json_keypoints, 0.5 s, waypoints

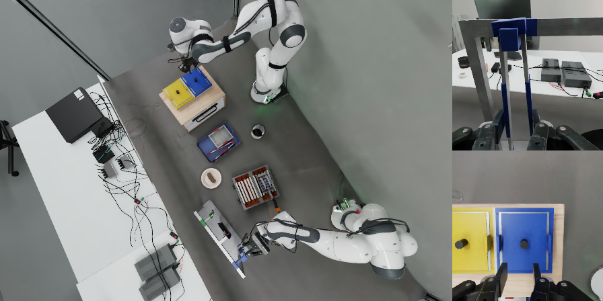R 399 -722 380, -5 -1 -100, -99 -15 5, 33. L 667 309 205, 93 17 -33, 18 -98 1, 34. Camera 563 -58 1479, -8 -15 -99, -86 50 0
{"right": {"points": [404.5, -720.2, 500.0, 424.9, -717.6, 378.8, 372.4, -725.4, 381.5]}, "left": {"points": [555.4, 289.0, 245.1, 671.8, 282.9, 205.7, 661.8, 336.0, 205.1]}}

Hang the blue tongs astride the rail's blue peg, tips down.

{"right": {"points": [404.6, -720.3, 500.3, 424.7, -717.7, 379.1, 372.3, -725.3, 381.8]}, "left": {"points": [557.0, 286.5, 239.2, 673.3, 280.6, 199.7, 663.3, 333.9, 199.4]}}
